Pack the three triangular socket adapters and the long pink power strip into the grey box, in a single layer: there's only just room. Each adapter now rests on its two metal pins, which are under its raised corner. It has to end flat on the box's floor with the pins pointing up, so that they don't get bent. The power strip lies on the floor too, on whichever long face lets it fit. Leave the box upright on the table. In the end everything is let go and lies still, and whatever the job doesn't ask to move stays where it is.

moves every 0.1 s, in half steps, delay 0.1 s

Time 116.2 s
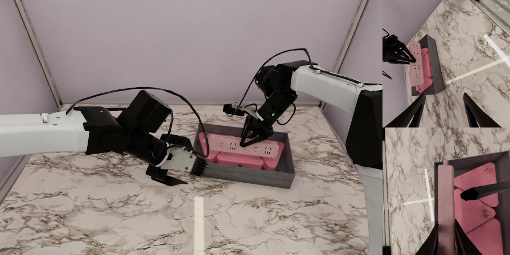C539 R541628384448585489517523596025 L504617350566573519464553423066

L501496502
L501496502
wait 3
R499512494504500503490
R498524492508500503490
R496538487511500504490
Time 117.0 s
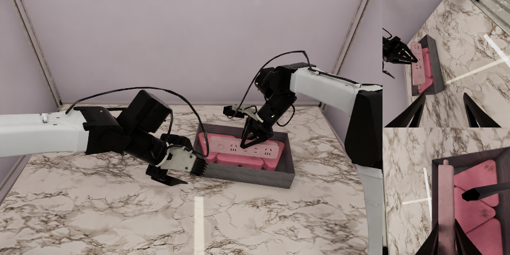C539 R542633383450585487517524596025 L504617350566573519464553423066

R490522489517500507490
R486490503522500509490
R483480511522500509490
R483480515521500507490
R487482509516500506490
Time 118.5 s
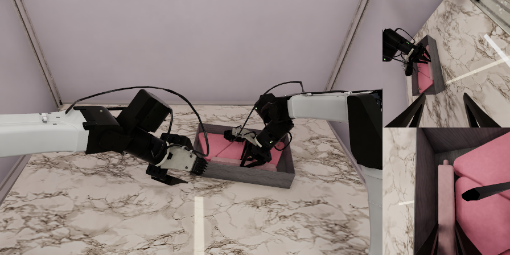C539 R543648381448585491517520597025 L504617350566573519464553423066

R487478504506500504490
R487478504506500504490
R487478504506500504490
R488478503506500504490
R490480503505502502490
R495480503
R498482501
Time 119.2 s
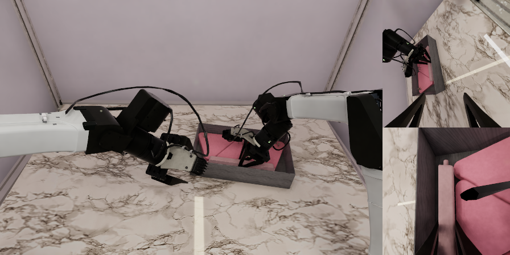C539 R541646381448585493517518597025 L504617350566573519464553423066

R500490500
hold
R502506499
R504506498
R502506499
R502506499
R502506499
R502506499
R502506499
R501506497
R501504497
R501504497498498501514
R501504497498498501508
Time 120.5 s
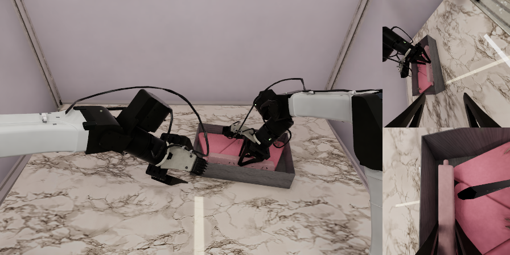C539 R541644382447585495517517597025 L504617350566573519464553423066

R501504497498498501507
R501504497
R501504497
R501504497
R499504498
R498504496
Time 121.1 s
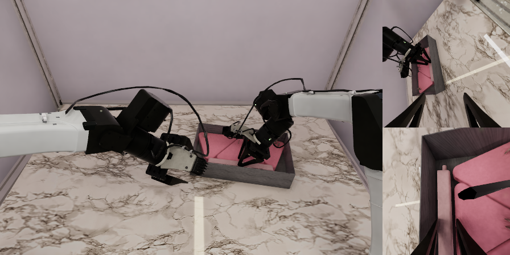C539 R541644382447585495517516597033 L504617350566573519464553423066

R498504496
R499504498
R499504498
R500504500
R500504500
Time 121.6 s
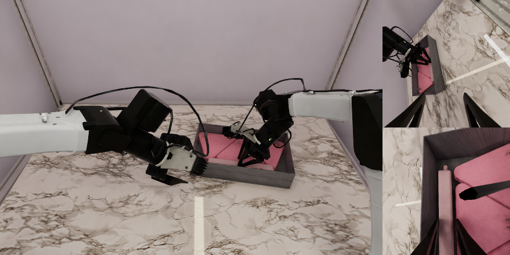C539 R541645381447585494516517597033 L504617350566573519464553423066

R500504500
R500504500
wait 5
R501488502
R501478502
R501450502
R497422504
R502392504
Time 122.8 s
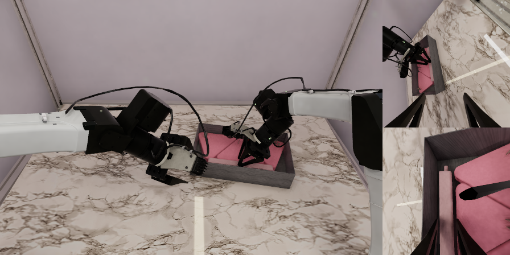C539 R541641381447585493516518597033 L504617350566573519464553423066

R508374498
R516366492
R524364486
R528384484
R530406483
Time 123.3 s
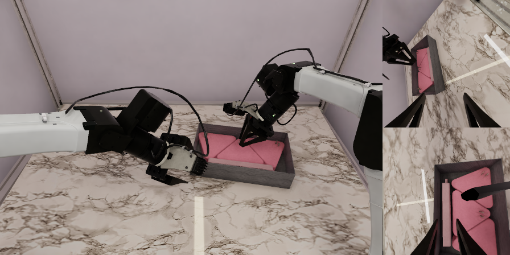C539 R540621384447584495515516598033 L504617350566573519464553423066

R526444481
R518468482
R514480487
R510480493
R508480498
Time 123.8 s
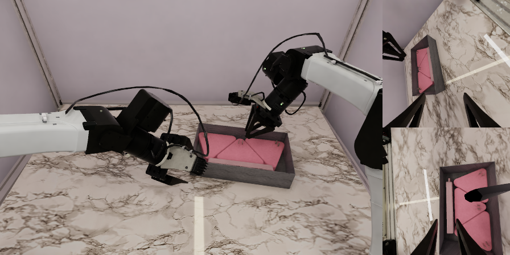C539 R543616382448585492515519597033 L504617350566573519464553423066

R507480501
R505480502
R505482502
R503484501
R501486497
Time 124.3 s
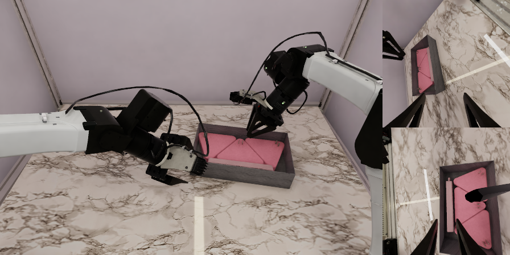C539 R543615383447585493516519597033 L504617350566573519464553423066

R499486498
R499488498
R499494498
hold
hold
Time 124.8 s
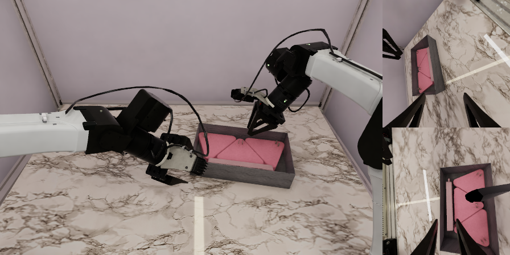C539 R544613382447584494516517597033 L504617350566573519464553423066

R500504500
R500504500
R500504500
R500504500
hold
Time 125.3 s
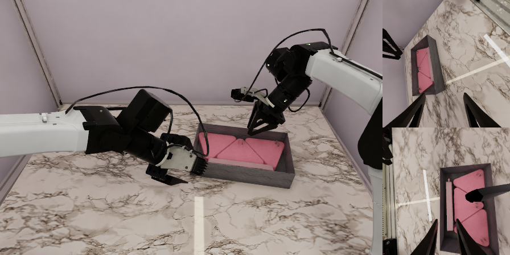C539 R544613382447584494516517597033 L504617350566573519464553423066

R500504500
hold
R500504500
hold
hold
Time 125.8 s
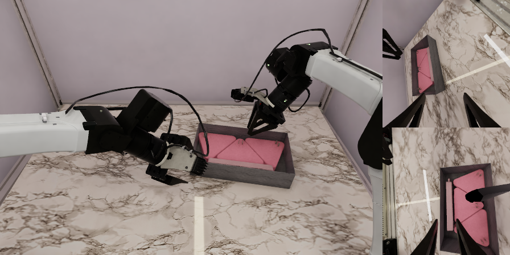C539 R544613382447584494516517597033 L504617350566573519464553423066

hold
hold
hold
hold
hold
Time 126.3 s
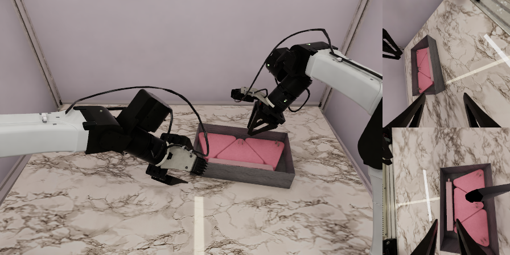C539 R544613382447584494516517597033 L504617350566573519464553423066

done
